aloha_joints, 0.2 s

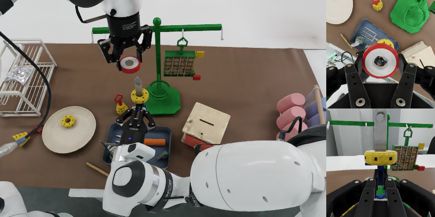R joints 60 15 17 -122 -98 91 135, 383 92 234, 99 -10 1, -10 -99 0, 12. L joints -57 -2 15 -84 2 79 -70, 413 110 403, -4 4 -100, 53 -84 -5, 62. Camera -14 -2 856, 52 2 -85, 3 -100 0
[-0.995, -0.042, 0.256, -1.465, 0.030, 1.379, -1.223, 0.71, 1.054, 0.253, 0.291, -2.125, -1.706, 1.597, 2.365, 0.14]

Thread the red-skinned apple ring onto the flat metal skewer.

[-1.001, -0.037, 0.252, -1.499, -0.019, 1.410, -1.186, 0.71, 1.054, 0.253, 0.291, -2.125, -1.706, 1.597, 2.365, 0.00]
